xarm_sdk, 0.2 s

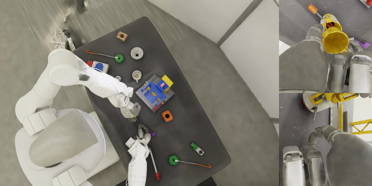R 388 -90 51, 12 89 -45, -16 46 87, 0, tips -41 -94 187, -39 -97 187, -23 -77 97, -4 -81 91, 15 -88 82. L 386 4 143, 34 -1 -94, -1 -100 1, 67, tips -52 61 200, -52 142 199, -21 75 100, -1 76 94, 18 83 84. Camera 385 -87 1322, 8 14 -99, 87 -50 0
right.set_servo_cartesian([388.2, -89.9, 50.9, 117.0, 11.4, 178.0])
right.set_gripper_position(0)
right.move_thumb(-41.3, -93.8, 187.1)
right.move_index(-39.3, -96.9, 186.8)
right.move_middle(-23.1, -77.4, 96.7)
right.move_ring(-3.6, -80.5, 90.8)
right.move_little(15.5, -87.7, 82.0)
left.set_servo_cartesian([385.9, 3.5, 143.4, 179.5, -19.6, -0.5])
left.set_gripper_position(575)
left.move_thumb(-52.1, 60.9, 200.3)
left.move_index(-52.4, 142.5, 199.1)
left.move_middle(-20.6, 75.4, 100.5)
left.move_ring(-1.0, 76.1, 94.2)
left.move_little(18.2, 82.8, 84.5)

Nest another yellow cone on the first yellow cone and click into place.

right.set_servo_cartesian([389.5, -87.1, 49.5, 117.0, 11.5, 178.0])
right.move_thumb(-41.4, -93.7, 187.1)
left.set_servo_cartesian([385.8, 3.5, 141.5, 179.4, -19.7, -0.4])
left.set_gripper_position(209)
left.move_index(-52.2, 142.0, 199.2)
